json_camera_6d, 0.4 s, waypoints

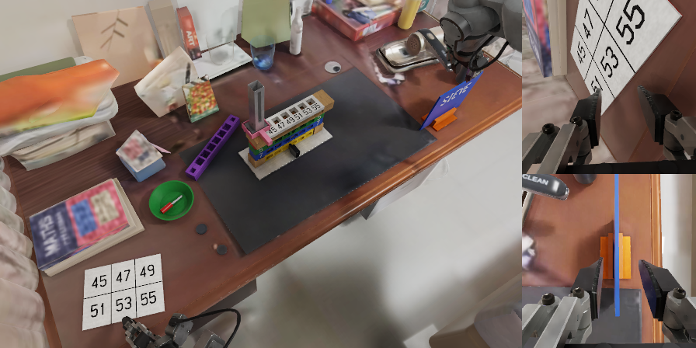R 520 -253 871, 43 21 88, 55 71 -43, 34. L -279 323 724, -69 -11 71, 46 69 56, 32. Camera 814, -1 -52 -86
{"right": {"position": [0.520, -0.253, 0.871], "rotation": [0.718, -0.669, -0.189, 0.550, 0.713, -0.435], "gripper": 0.034}, "left": {"position": [-0.279, 0.323, 0.724], "rotation": [0.550, -0.717, 0.428, 0.465, 0.689, 0.557], "gripper": 0.032}}

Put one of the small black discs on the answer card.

{"right": {"position": [0.520, -0.253, 0.871], "rotation": [0.718, -0.670, -0.189, 0.550, 0.713, -0.436], "gripper": 0.035}, "left": {"position": [-0.266, 0.330, 0.723], "rotation": [0.551, -0.716, 0.428, 0.468, 0.690, 0.552], "gripper": 0.032}}
